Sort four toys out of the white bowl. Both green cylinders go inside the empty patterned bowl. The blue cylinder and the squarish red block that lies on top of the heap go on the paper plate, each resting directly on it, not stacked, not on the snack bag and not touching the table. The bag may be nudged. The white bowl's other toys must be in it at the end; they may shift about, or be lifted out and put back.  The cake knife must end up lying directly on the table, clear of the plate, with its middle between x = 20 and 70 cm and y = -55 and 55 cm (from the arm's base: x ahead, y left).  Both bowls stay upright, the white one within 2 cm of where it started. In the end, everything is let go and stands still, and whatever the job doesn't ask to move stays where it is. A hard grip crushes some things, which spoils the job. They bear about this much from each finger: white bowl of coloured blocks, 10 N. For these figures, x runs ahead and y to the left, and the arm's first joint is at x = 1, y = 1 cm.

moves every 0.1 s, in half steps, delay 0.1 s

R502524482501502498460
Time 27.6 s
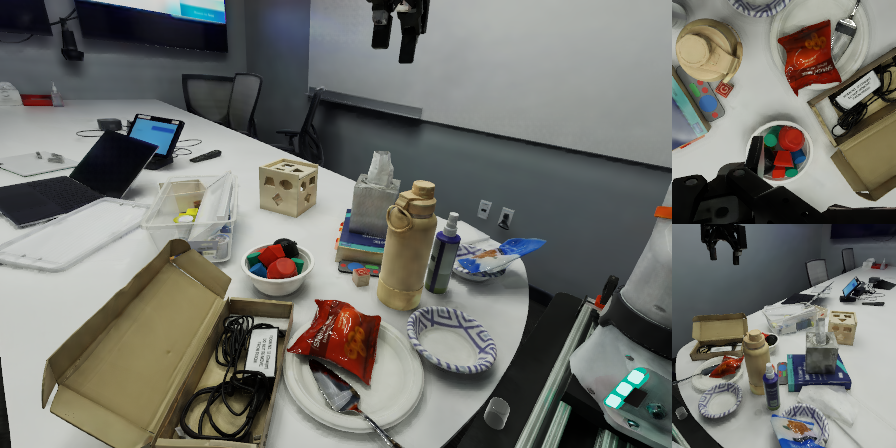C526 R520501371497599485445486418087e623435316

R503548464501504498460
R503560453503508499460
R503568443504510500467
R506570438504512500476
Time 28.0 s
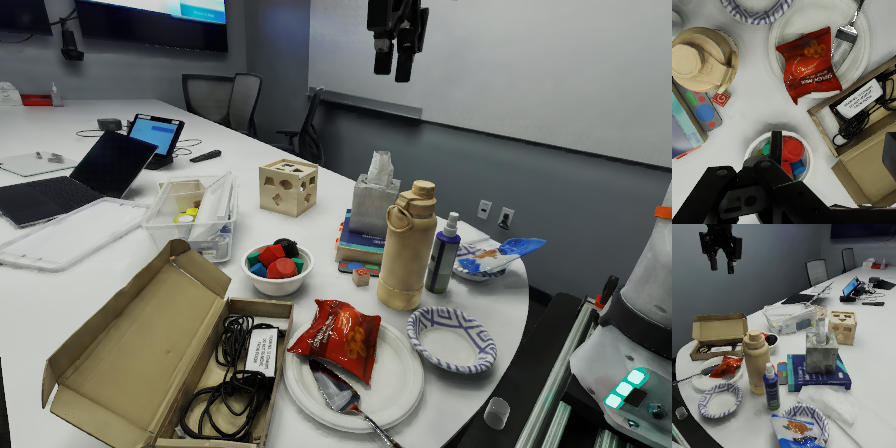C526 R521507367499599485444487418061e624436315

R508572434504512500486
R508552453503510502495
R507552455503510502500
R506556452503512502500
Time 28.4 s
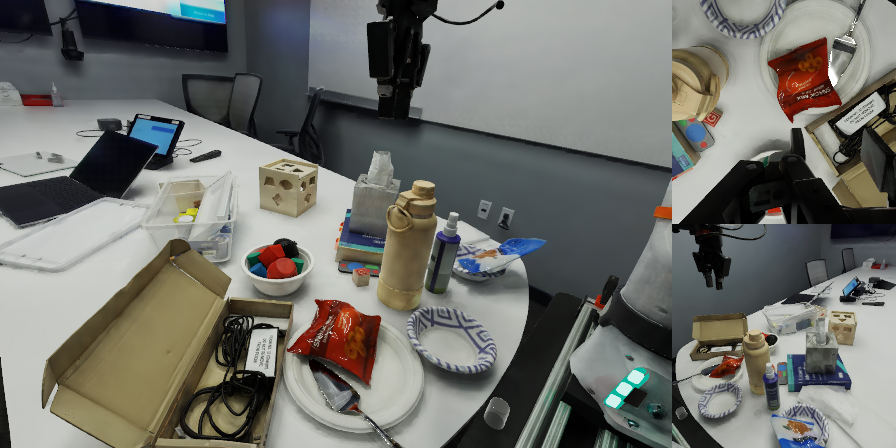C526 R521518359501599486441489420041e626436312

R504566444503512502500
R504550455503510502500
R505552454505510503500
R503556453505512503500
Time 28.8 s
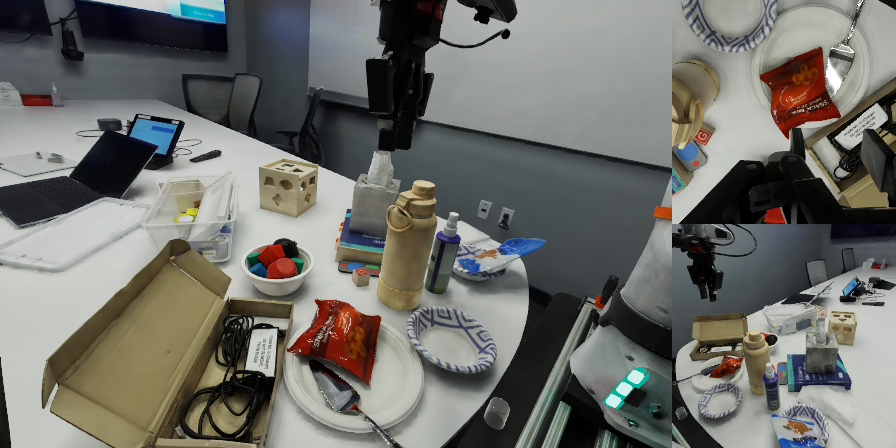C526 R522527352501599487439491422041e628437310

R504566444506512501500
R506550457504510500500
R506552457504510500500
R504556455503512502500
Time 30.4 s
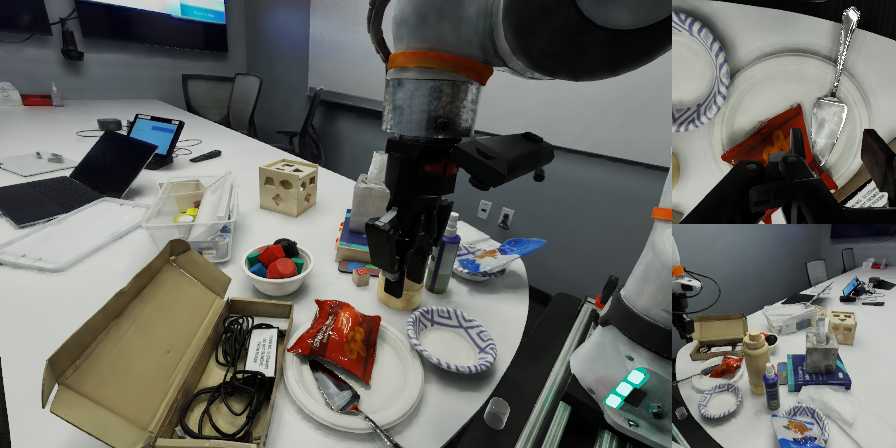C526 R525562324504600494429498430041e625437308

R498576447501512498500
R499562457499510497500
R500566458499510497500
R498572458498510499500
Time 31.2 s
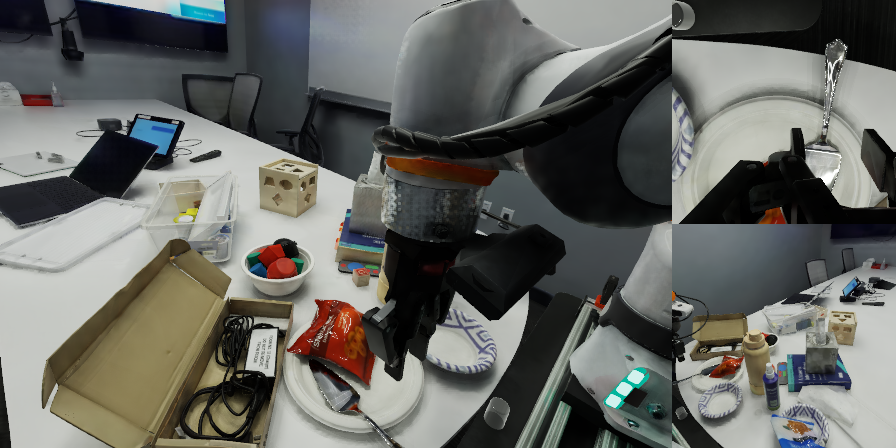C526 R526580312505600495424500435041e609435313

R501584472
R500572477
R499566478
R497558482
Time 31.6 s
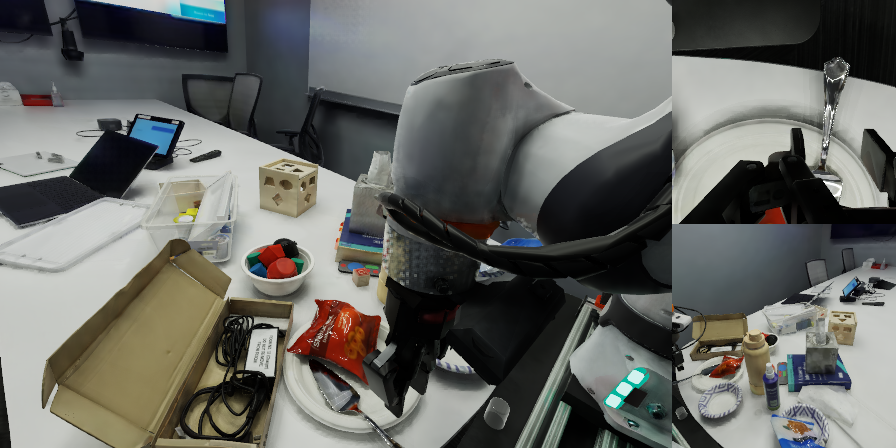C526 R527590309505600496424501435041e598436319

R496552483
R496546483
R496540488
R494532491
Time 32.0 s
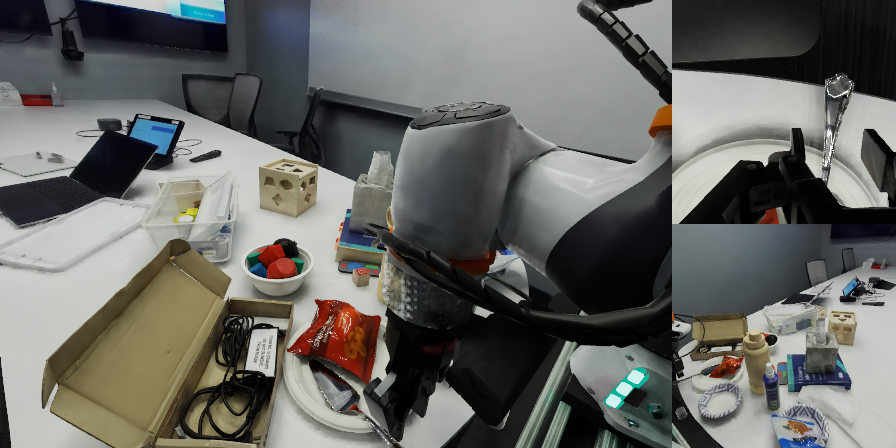C526 R528597307505600496424501435041e588438325

R492528490
R491524488
R491524488
R493522489
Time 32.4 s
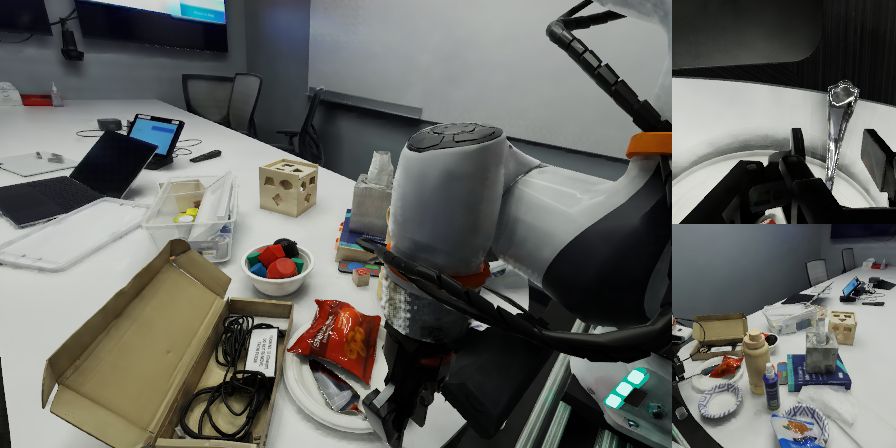C526 R528601306505600495424501435041e583440328

R492518490
R493512493
R492508495
R490504496
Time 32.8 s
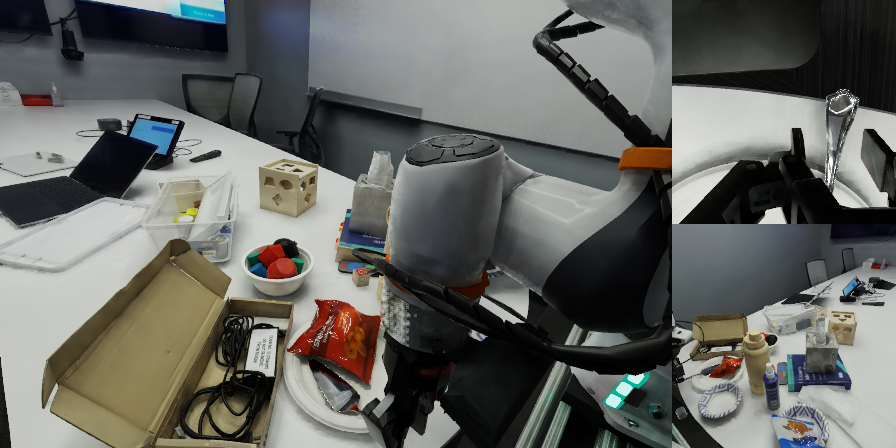C526 R529603305505600495424501435041e580441329

R489504498
R491504499
R494504499
R497504498
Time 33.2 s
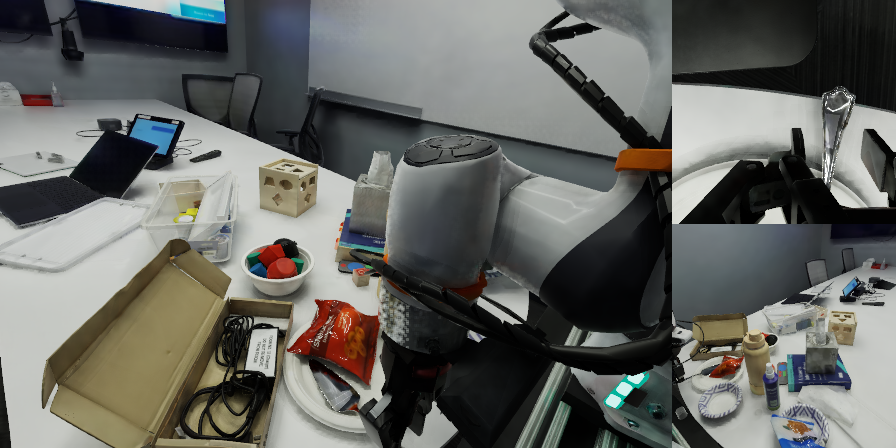C526 R528603305505600495423500436041e579441330

hold
hold
hold
hold
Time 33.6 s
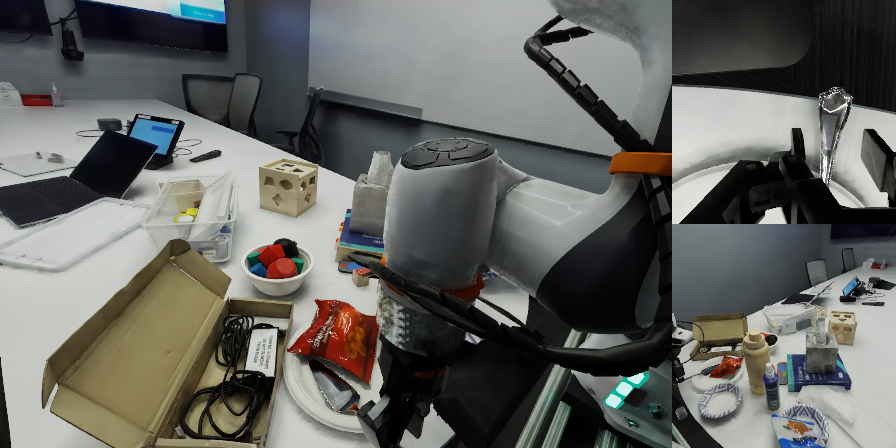C526 R527604305505600494423500436041e578442330

hold
R495522504
R490544505500502500500
R492544502
R497534498
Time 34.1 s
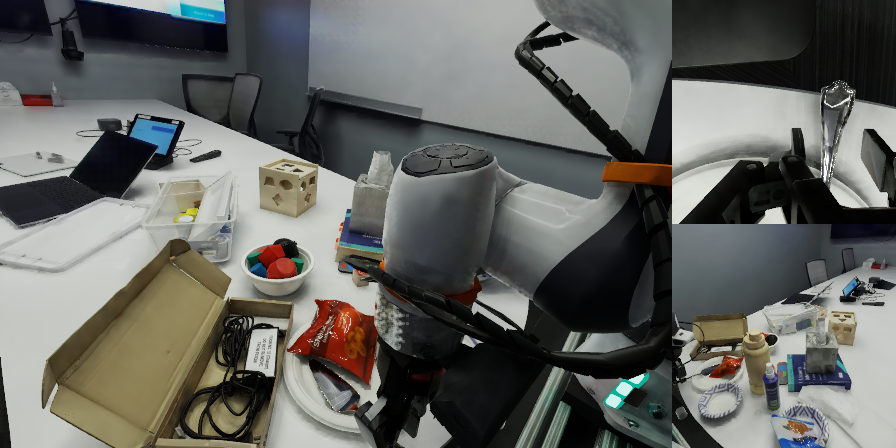C526 R527606306504600495423500436041e576443331

R496520495499502497460
R495508497500502500460
R495500497500500500461
R497498498500500500470
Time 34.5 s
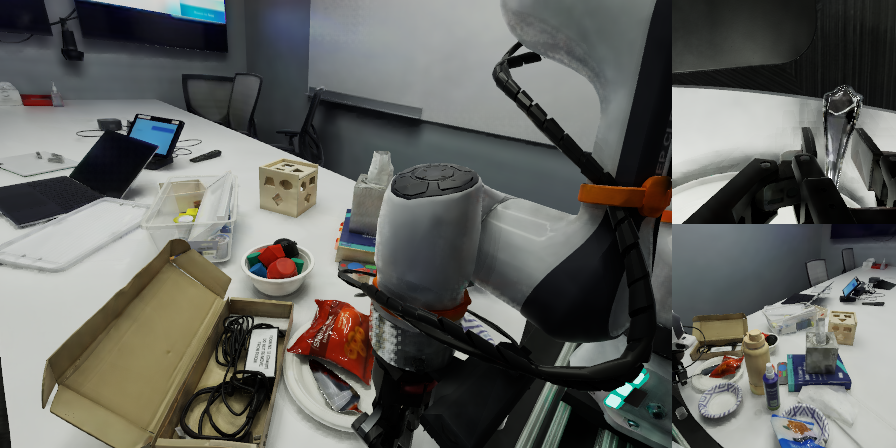C526 R526610305505600494422500437025e571446331

R498498499500500500480
R500498500500500500486
R500498500500500500486
R500498500500500500486
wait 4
R502478497496500495490
R501458494489500491490
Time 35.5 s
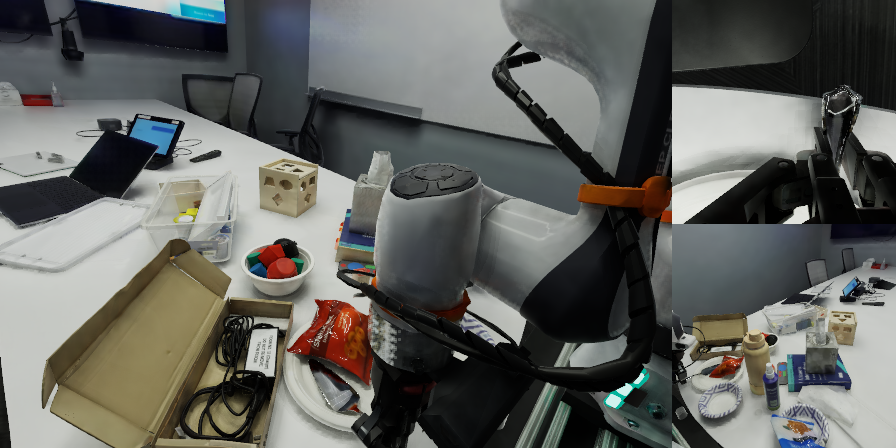C526 R526609305505600494422500437014e571445332

R506444487492496490490
R508434486495492492490
R508418476504484500490
R506404468511476505490
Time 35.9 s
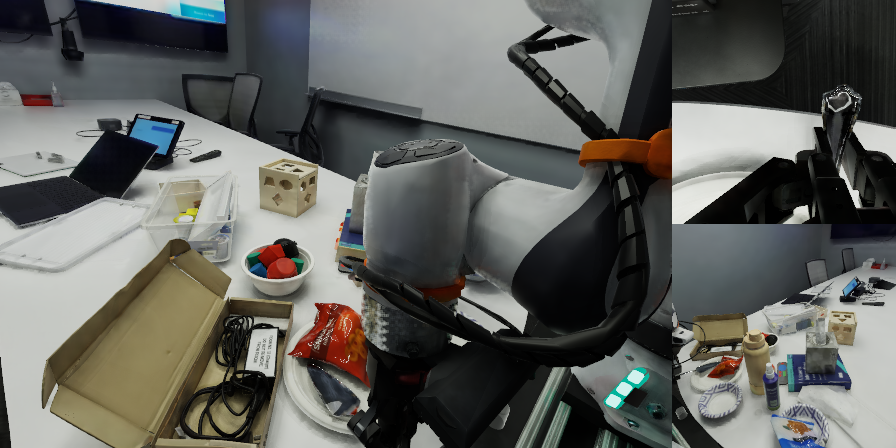C526 R525602300508599487422498438014e577443333

R493414484516464508490
R482430503520456510490
R471456520516452508490
R466476521510450504490
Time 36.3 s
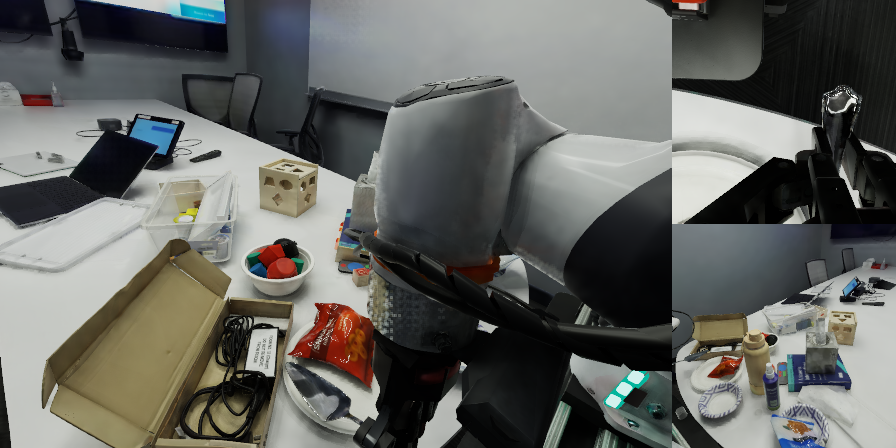C526 R522590293504600494436498423014e589438323

R462492519506448501490
R462500516504448498490
R460506511502448497490
R460510508500448496490
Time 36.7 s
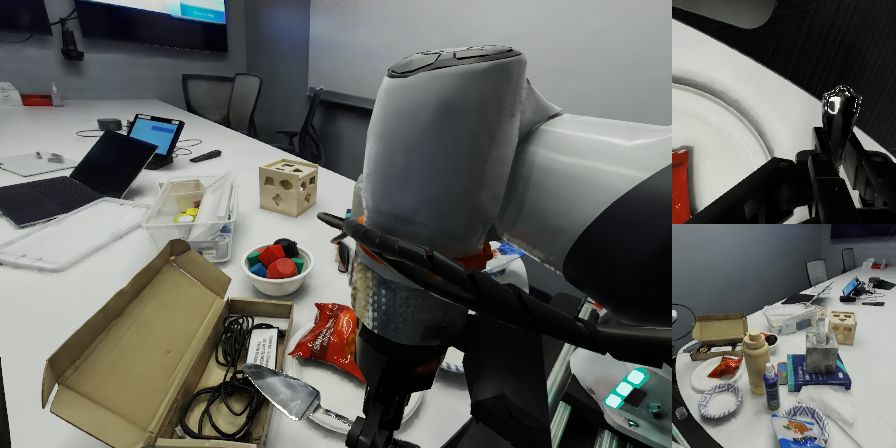C526 R517588295502600499454499411014e589438323

R459512505498446496490
R458512502498446496490
R460514501500446496490
R460516501500446496490
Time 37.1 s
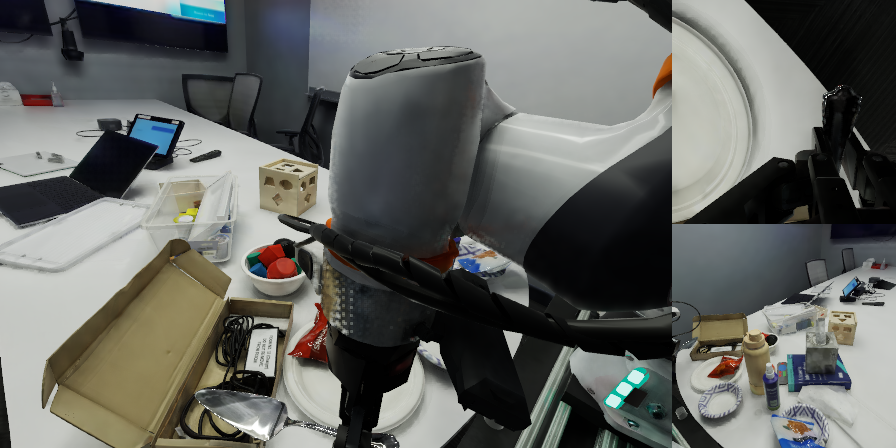C526 R510589295501600499482500402014e583440329

R452526498500446496490
R446536497500446496490
R445558494500446496490
R449572492501450494490
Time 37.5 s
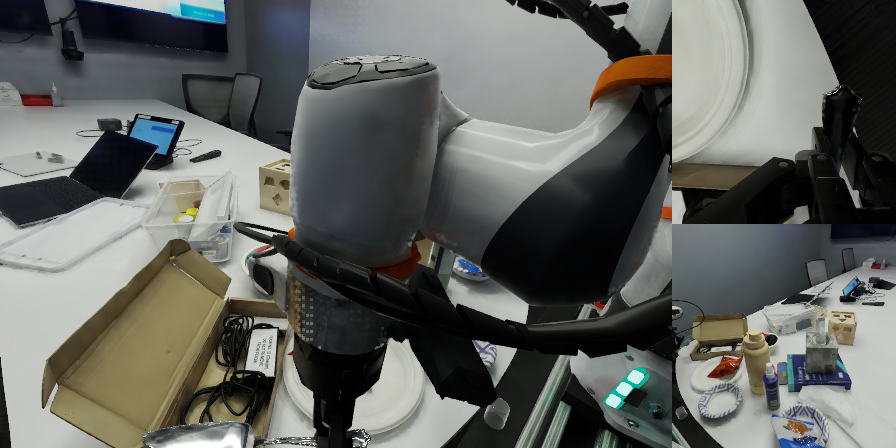C526 R503592295499600500508501400014e574444334

R460572492500460493490
R474572493500474493490
R483564497501484494490
R490556501502488497490
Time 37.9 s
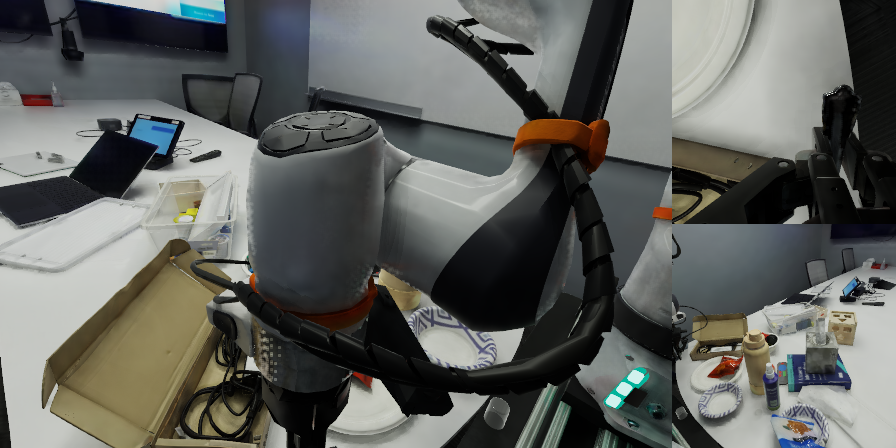C526 R499600294501600500521499402014e565451338

R492548502504492498490
R492538502
R493532500
R493528500
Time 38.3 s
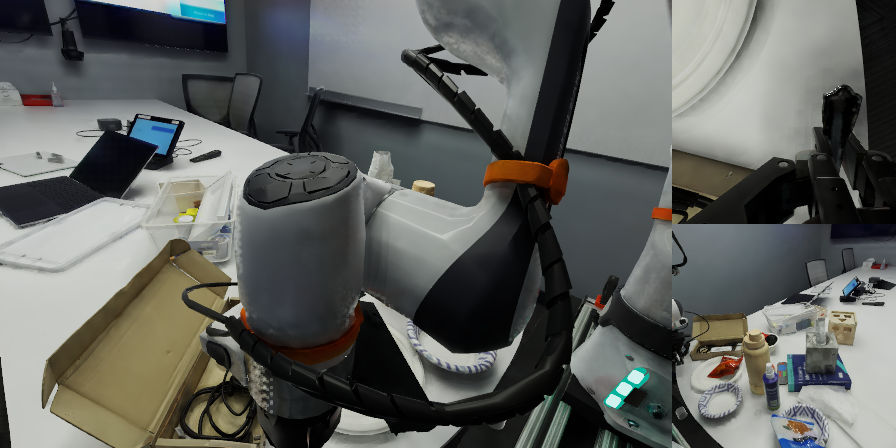C526 R498606294503600500525500403014e560455339

R493528500
R493528500
R493526500
R494520499
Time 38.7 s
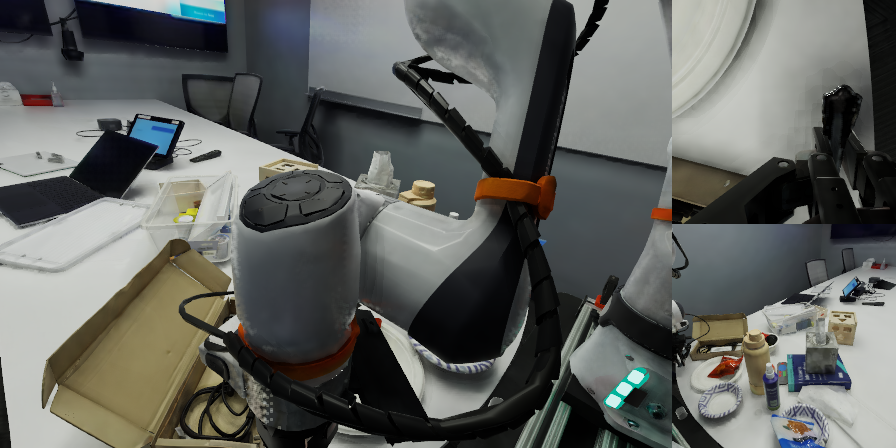C526 R498609294503600501525500403014e558457339

R494514499
R494510499
R493508500
R496506500
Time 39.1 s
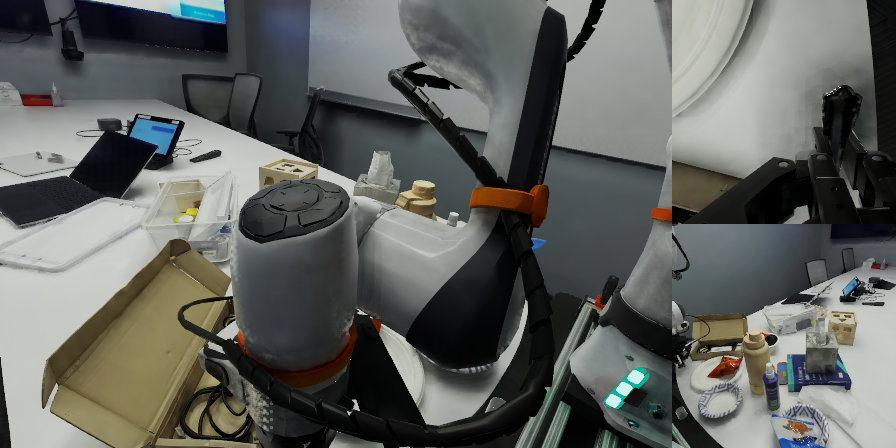C526 R498610294503600501525500403014e556458339

R497506501
hold
hold
hold
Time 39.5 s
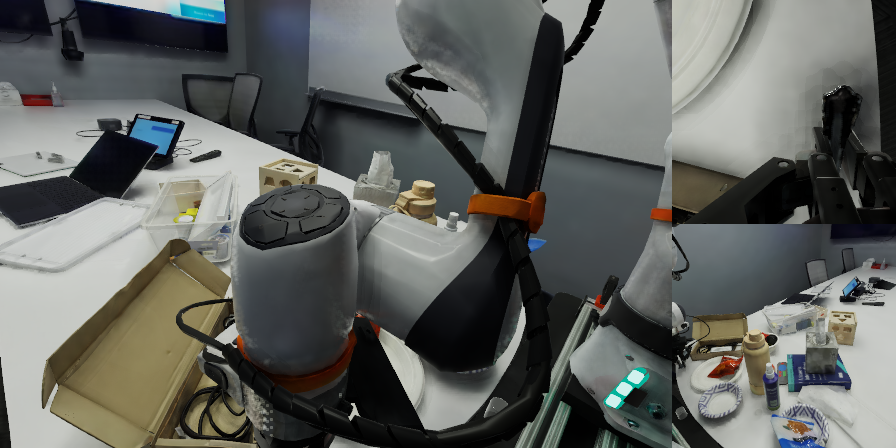C526 R497611294502600501525501403014e556458338

hold
hold
R500498500500500500520
R500498500500500500520
R500500500500500500520
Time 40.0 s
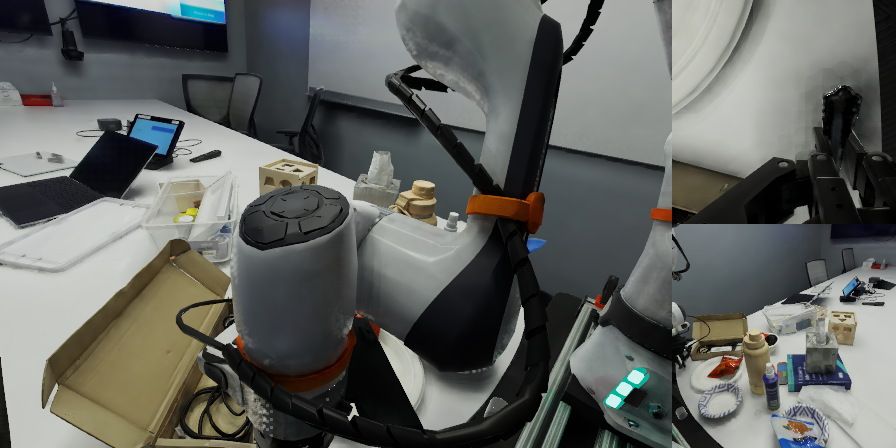C526 R497611294502600501525501403021e556459338

R503500499500500500512
hold
hold
hold
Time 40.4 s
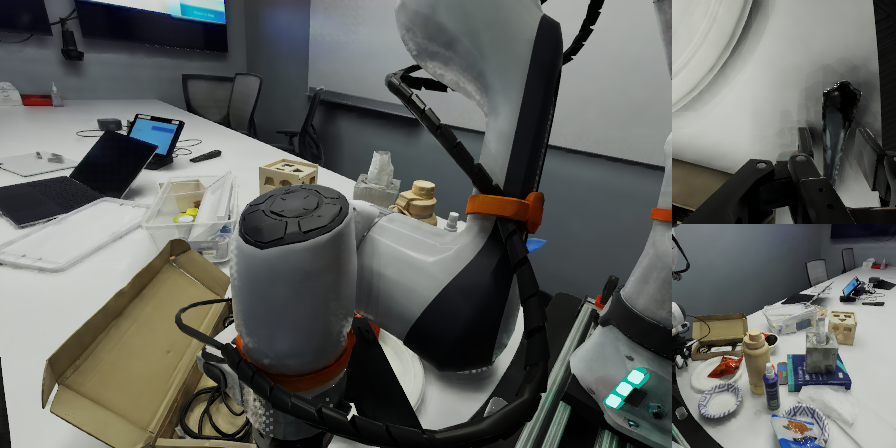C526 R497611294502600501525501403033e556458339

hold
R503460499500498500500
R502418501500494500500
R502376504502486504500
R508346517508478505500
R513350555514474504510
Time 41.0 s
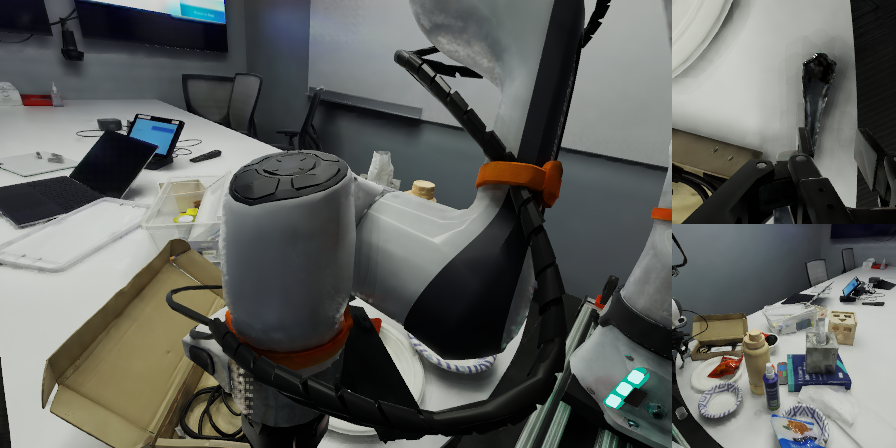C526 R494602291500600498528498404033e561454339

R518364589517470503510
R518410615517472503508
R518450626515476502500
R517480624514478500500
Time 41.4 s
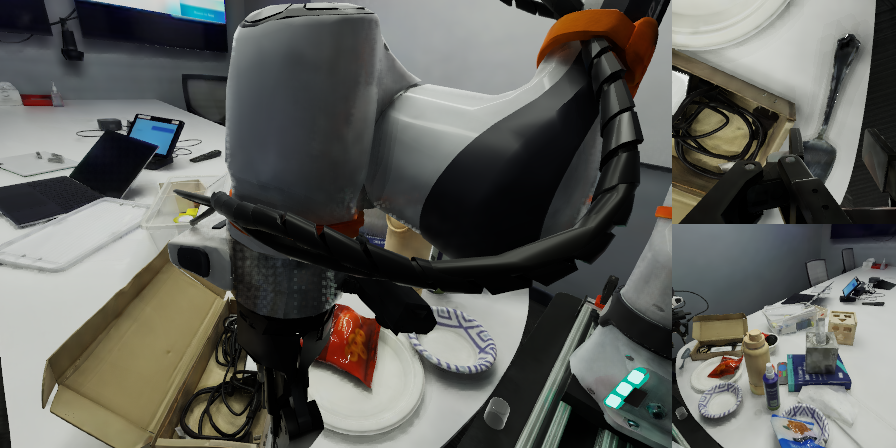C526 R492584300494600502540504408043e576443335

R518494584508484498500
R510496575506484499500
R503496579503482502500
R498496595505478503500
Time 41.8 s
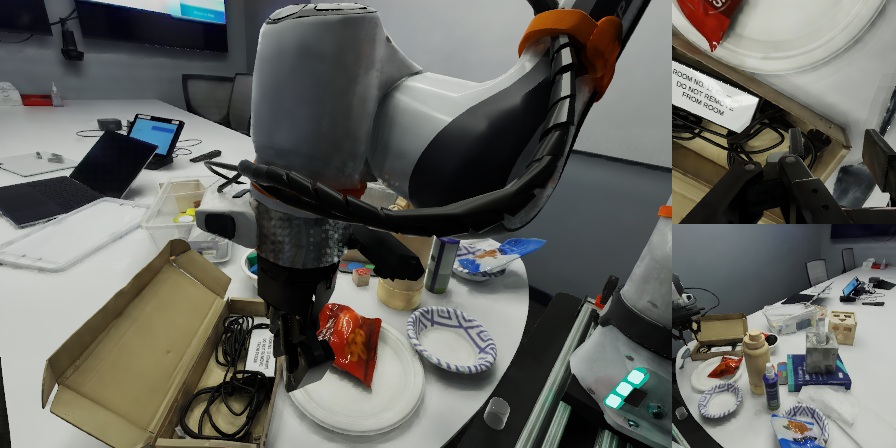C526 R492583313494600506546508412043e581441336

R499496577505484503500
R500496580505482503500
R498494583507480504500
R495494596507478504500
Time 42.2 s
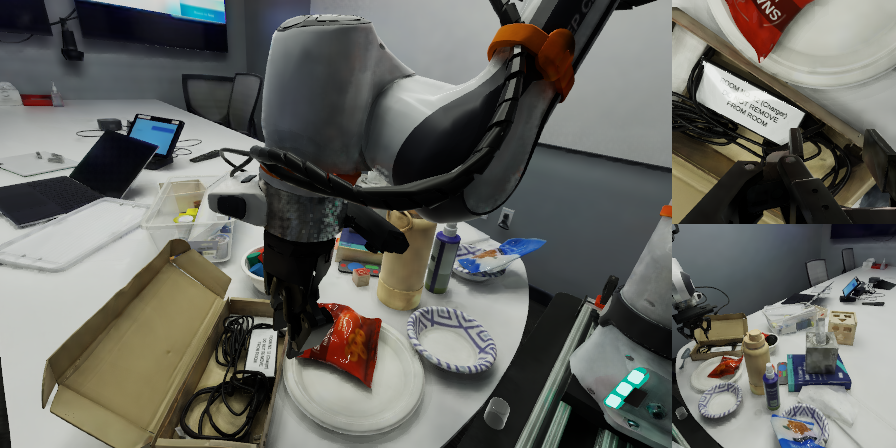C526 R491583324492599507552510415043e582441338

R499494577505484503500
R498496579505482503500
R496496582507480504500
R492496592507478504500
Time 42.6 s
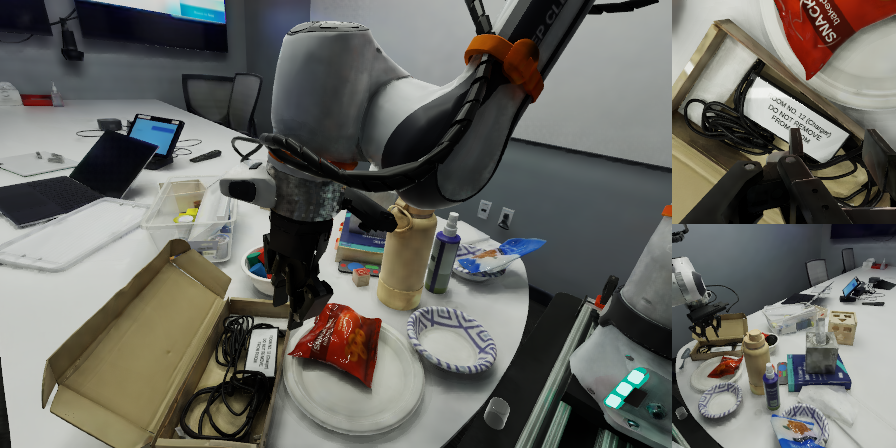C526 R489583336489599509558513419043e582441340

R495498572505484503500
R493498576503482502500
R489498578502480504500
R484498591504478505500
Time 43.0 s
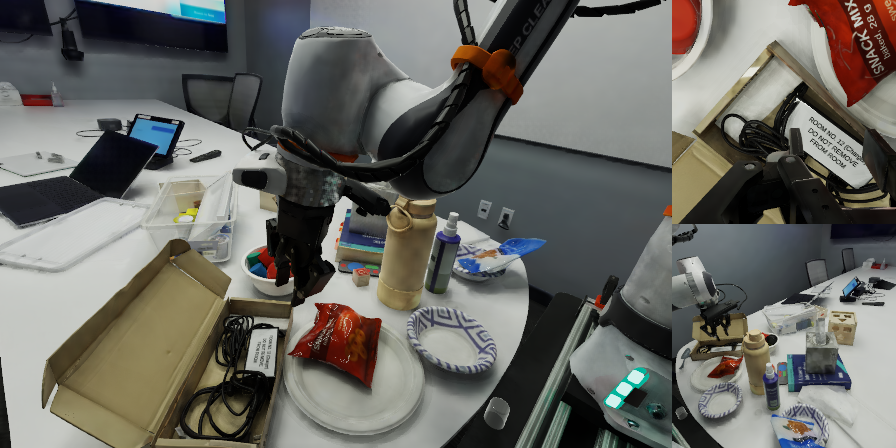C526 R489582347487599511563517424043e583441343

R486502571502482504500
R485504573501482503500
R483504577501480503500
R480504589502478504500
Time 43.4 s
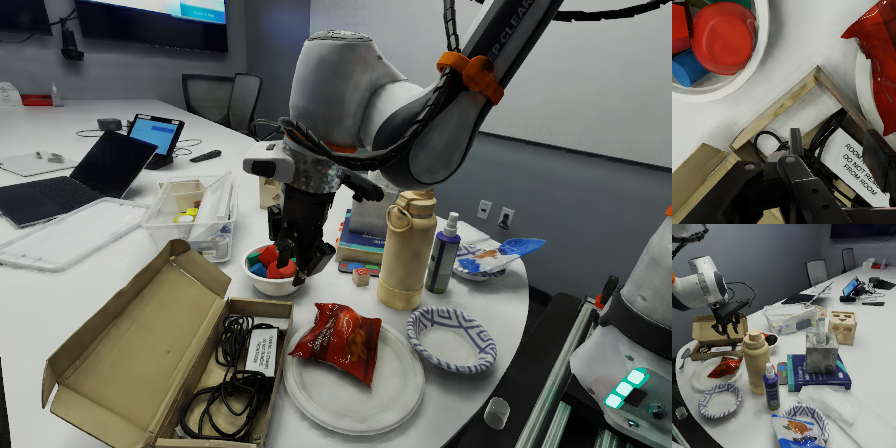C526 R487582359484598512568520429043e584442346

R482504571501482503500
R481506573500482504500
R479506576500480504500
R477504590501478506500
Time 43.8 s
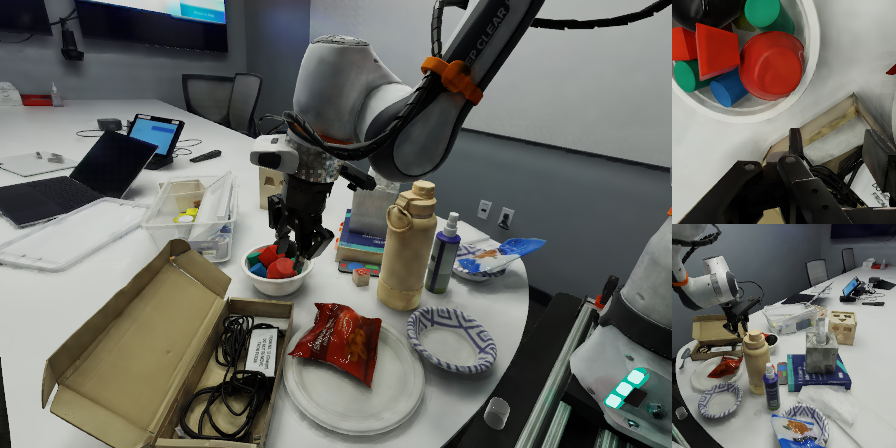C526 R486582370481597512573522435043e584444351

R482504571502484504500
R481506576502482504500
R480506574502480504500
R479506579501480506500
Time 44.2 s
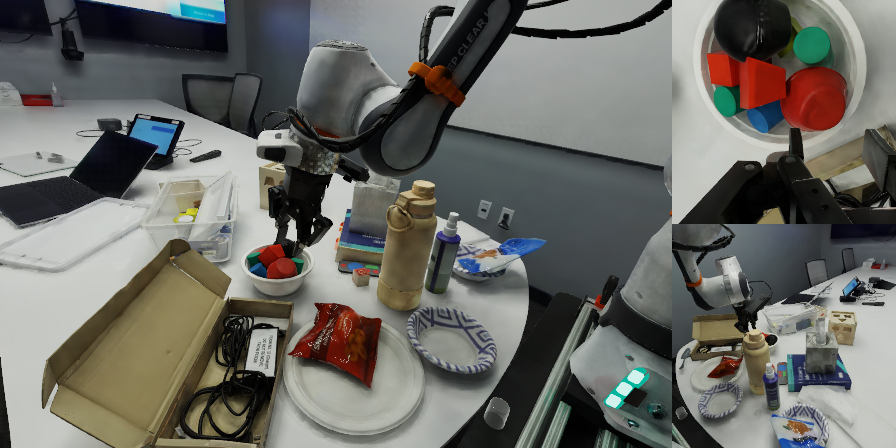C526 R484582381479597513577525441043e584446356

R481506573501482506500
R481520557500486504500
R481530538500486504500
R480534525499488502500
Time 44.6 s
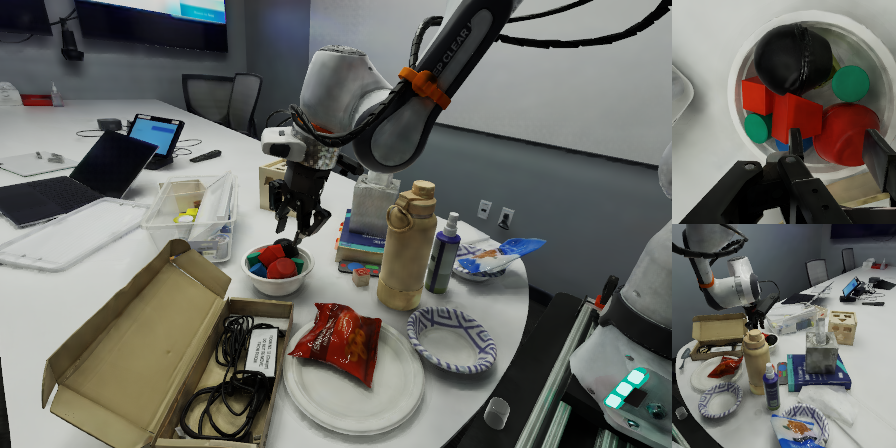C526 R482583391476596513580527446043e583449362

R480532518499490502500
R480528518501490503500
R481522516501492503500
R483520516501492503500
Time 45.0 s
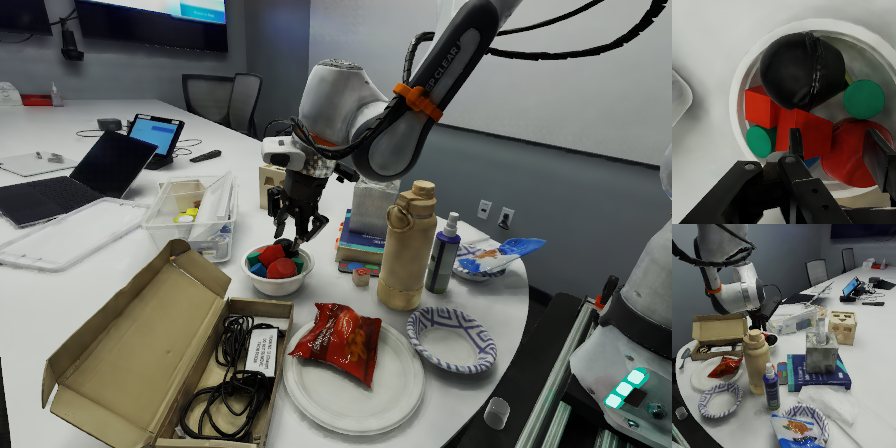C526 R481587393476596512581527448043e582452366

R483518516501492503500
R483518516501492503500
R484514514502494501500
R488510511
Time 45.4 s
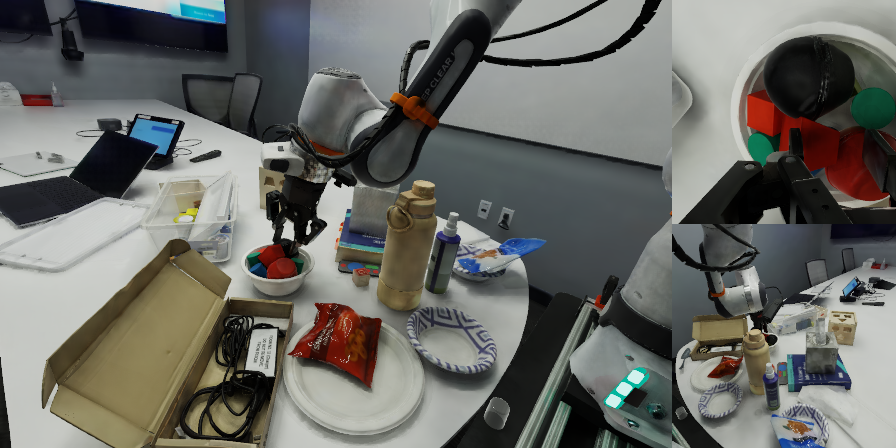C526 R480590394475596512582528450043e580454368

R488504509
R490502508
R490500508
R493500507
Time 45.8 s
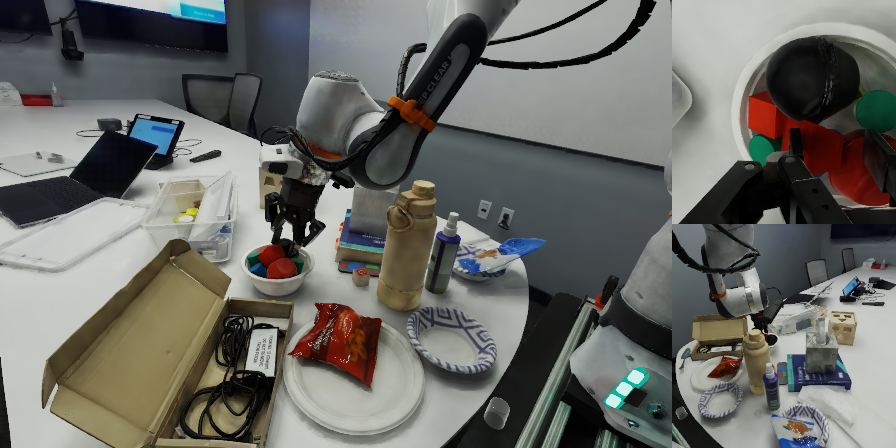C526 R480591395475596512582528450043e579455368

R493500507
R495502504
hold
hold
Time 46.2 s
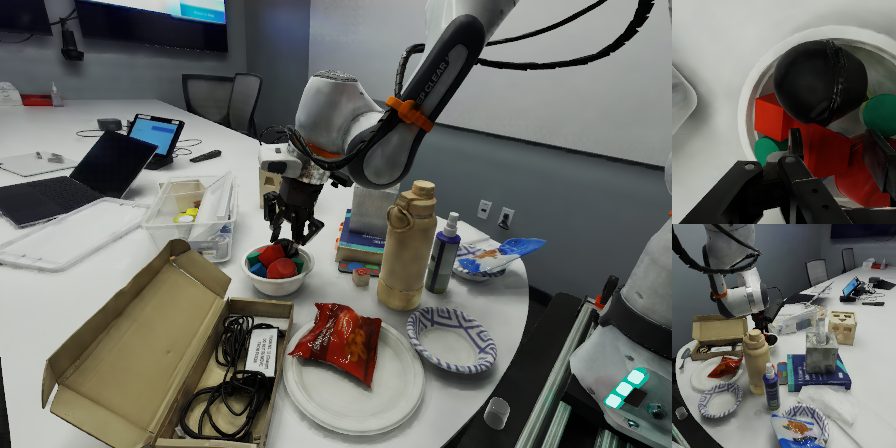C526 R479591396474596512583528451043e579455369

hold
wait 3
R499504502
R498508503
R495514504
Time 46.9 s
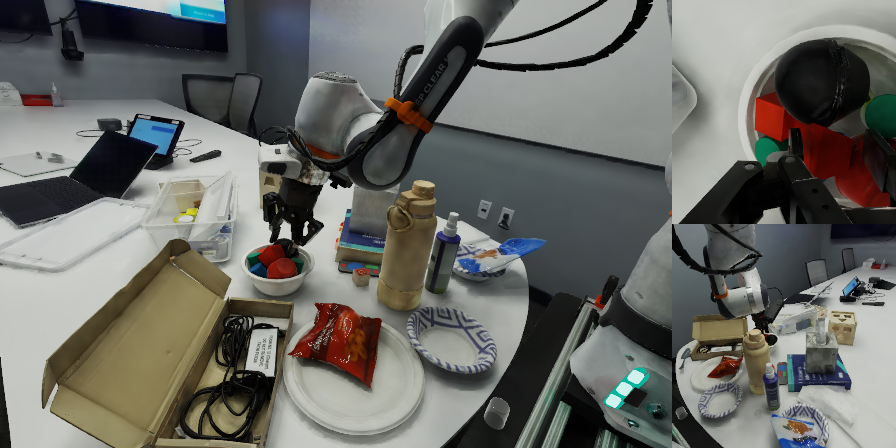C526 R478591396474596512583528452043e579456369

R492518505
R491520504
R492514505
R493508503
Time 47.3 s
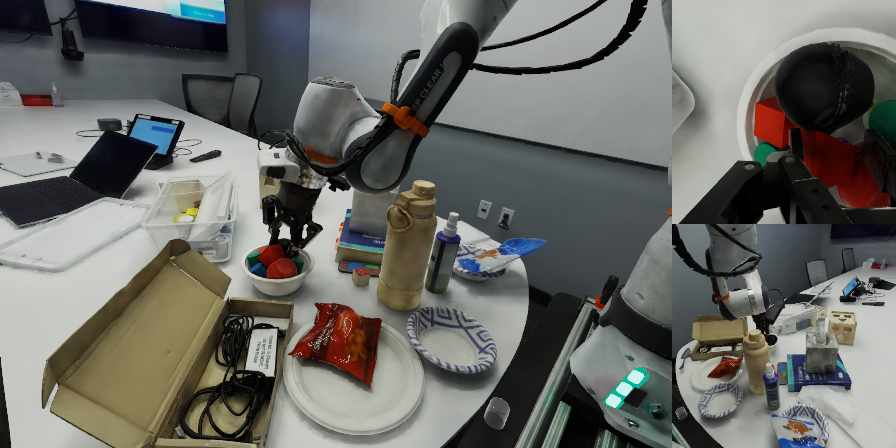C526 R478593396474596512583528452043e577457370

R496504502
hold
hold
hold
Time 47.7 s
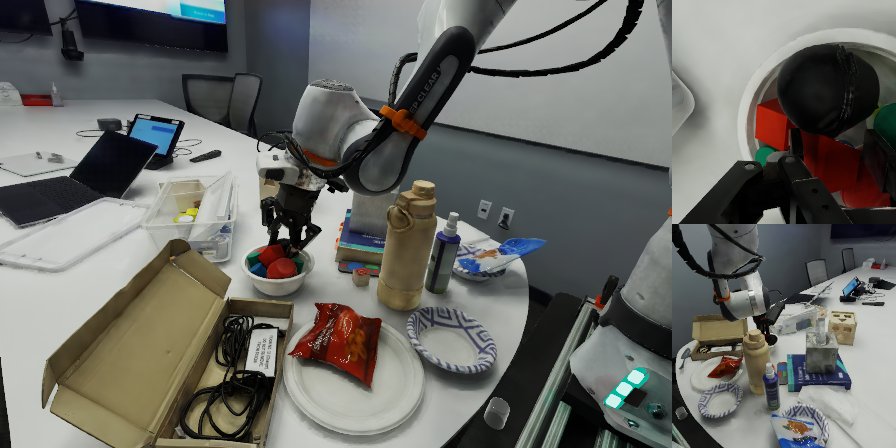C526 R477594397474596512583528452043e577458370

hold
R501500498499502502460
R502500497499502502460
R504502498500502500460
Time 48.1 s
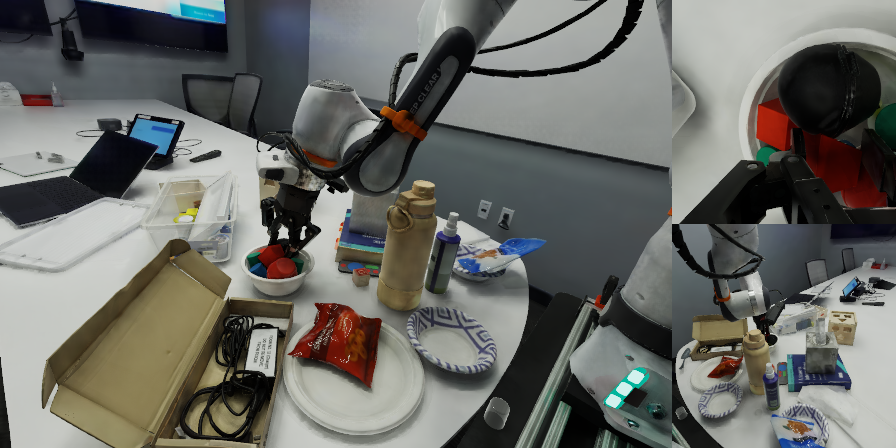C526 R477594397474596512583528452037e577458371

R504502498500500500467
R503484495500500500468
R504468490498500499468
R507448481498502496490
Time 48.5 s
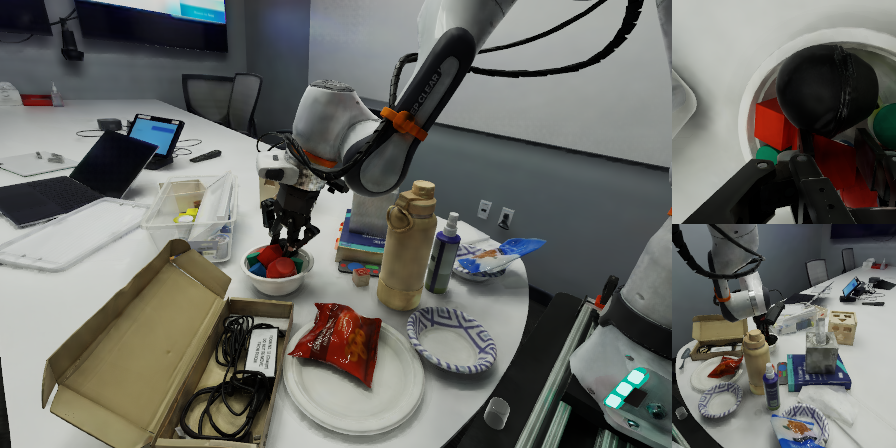C526 R477594397474596512583529452032e577457370

R512432472497504493490
R526432462493512481490
R541438453489518472490
R547448447486520465490
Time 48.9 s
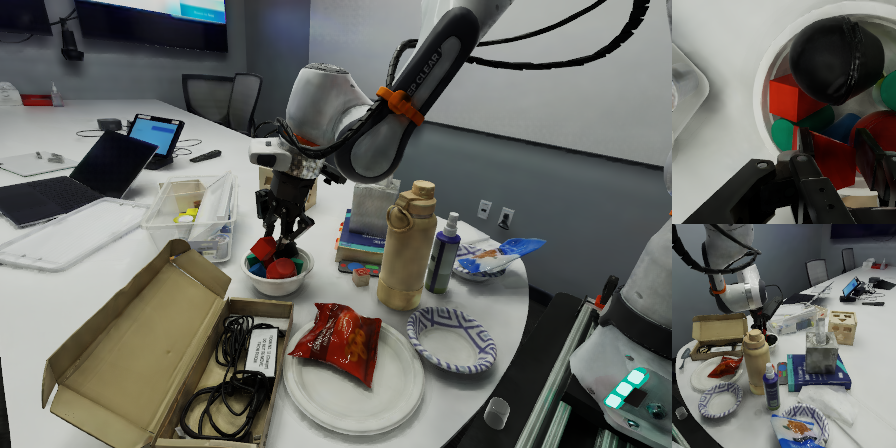C526 R475587393476596510580526447032e579455368

R547458451487518468490
R542466458487516471490
R536476473489510479490
R531480477490510482490
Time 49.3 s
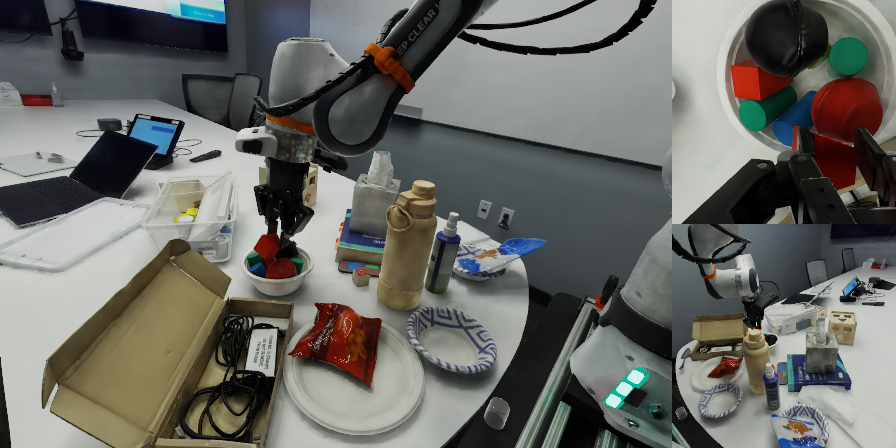C526 R478582386490599506577511438032e580451364

R528480477492510483490
R527480475492510483490
R527478472492510483490
R525476471492510483490
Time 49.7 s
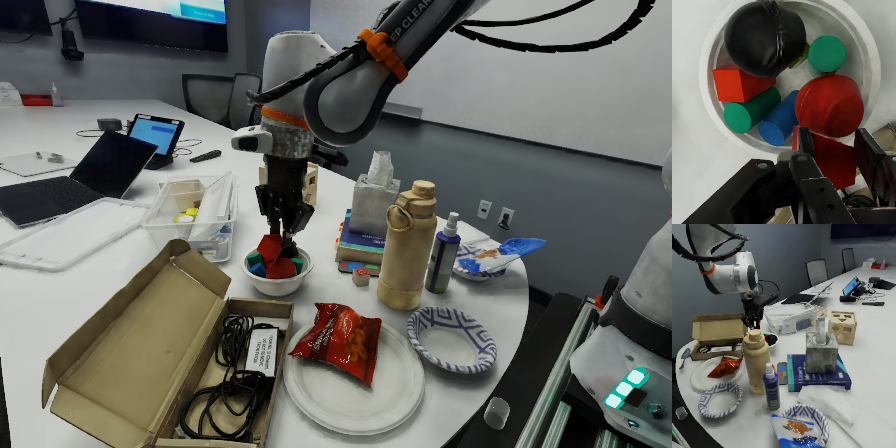C526 R480581385494600503575506434032e580451363

R523476470492510483490
R521478473492508486490
R519480477493504489490
R519484481495502490490
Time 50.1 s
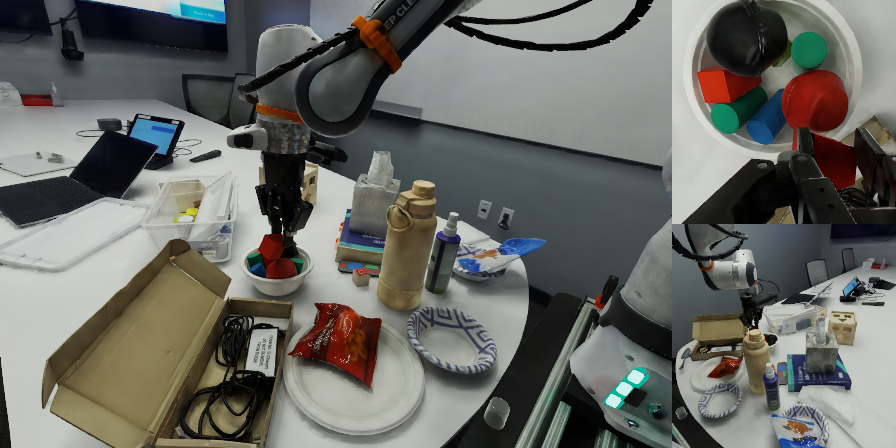C526 R481580383499600501573501431032e580451363

R520486482496502491490
R518486483495502492490
R518486483497500493490
R516486486499500494490
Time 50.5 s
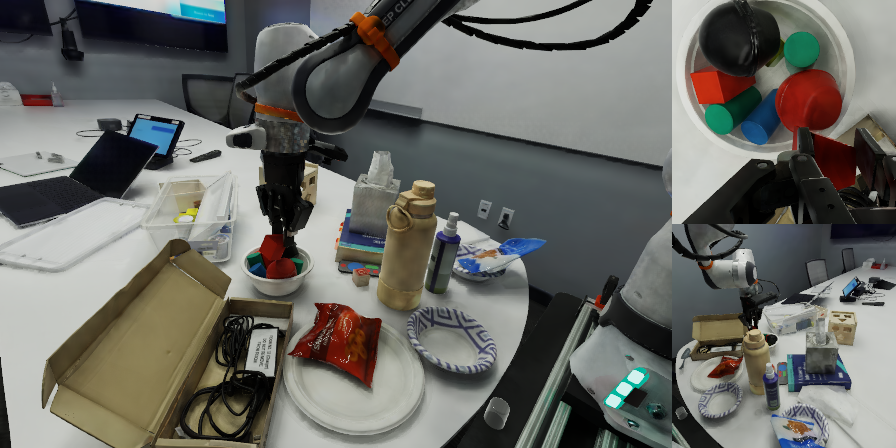C526 R482580382501600500572499430032e580451363

R511488493
R509492496
R507498500
R506502501
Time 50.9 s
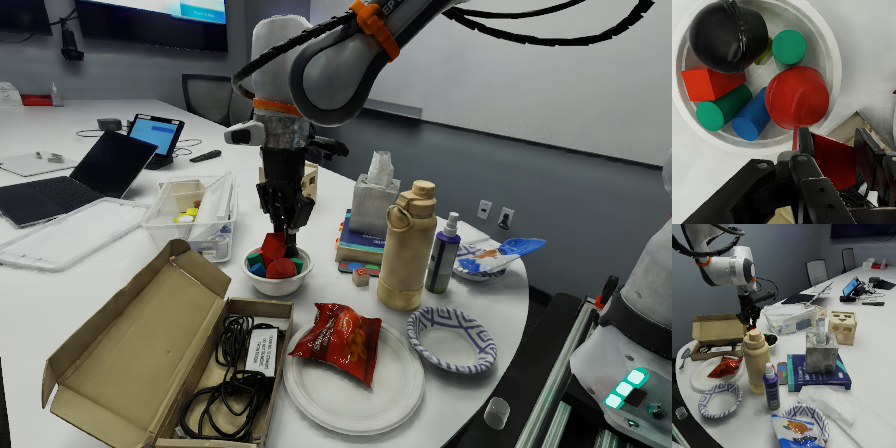C526 R483578380503600499571498430032e580450361

R504504500
R504504500
R502502501
R501502503
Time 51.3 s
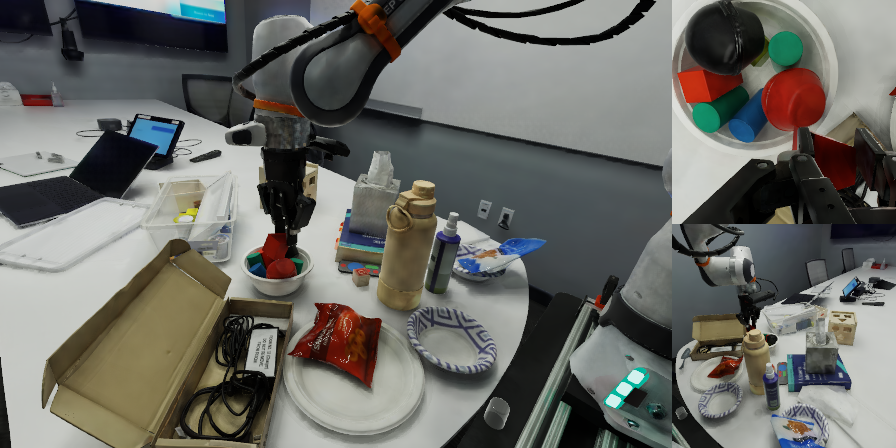C526 R483578380503600499572497430032e580450361

hold
hold
hold
hold
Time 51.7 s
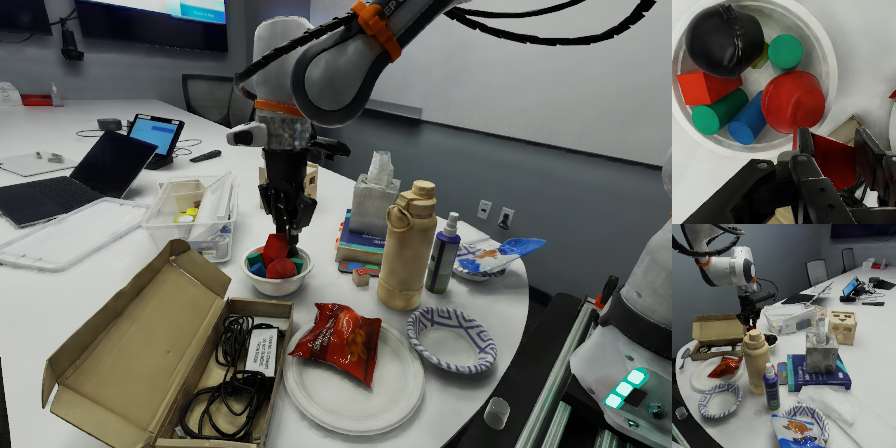C526 R484578381503600499572497431032e580450361

hold
hold
hold
hold
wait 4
